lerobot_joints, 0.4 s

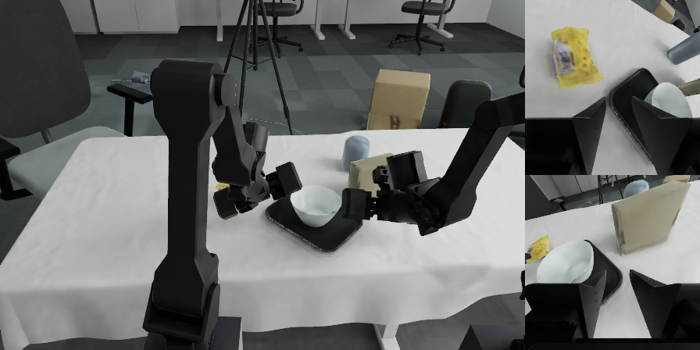R joints 27 113 32 44 6 20, 376 -80 66, 76 26 -59, 17 -96 -21, 35. L joints -12 108 40 19 3 -31, 396 153 67, 63 -20 -75, 16 -91 38, 37. Camera -318 136 612, 83 2 -56, 3 -100 1
{"right_j1.pos": 26.8, "right_j2.pos": 112.8, "right_j3.pos": 32.0, "right_j4.pos": 43.9, "right_j5.pos": 6.4, "right_j6.pos": 19.9, "right_grip.pos": 40, "left_j1.pos": -12.1, "left_j2.pos": 107.7, "left_j3.pos": 40.1, "left_j4.pos": 19.0, "left_j5.pos": 3.4, "left_j6.pos": -30.5, "left_grip.pos": 43}

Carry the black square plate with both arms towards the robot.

{"right_j1.pos": 26.8, "right_j2.pos": 106.1, "right_j3.pos": 31.0, "right_j4.pos": 38.2, "right_j5.pos": 6.4, "right_j6.pos": 19.9, "right_grip.pos": 52, "left_j1.pos": -11.9, "left_j2.pos": 102.3, "left_j3.pos": 40.0, "left_j4.pos": 13.9, "left_j5.pos": 3.9, "left_j6.pos": -30.7, "left_grip.pos": 52}
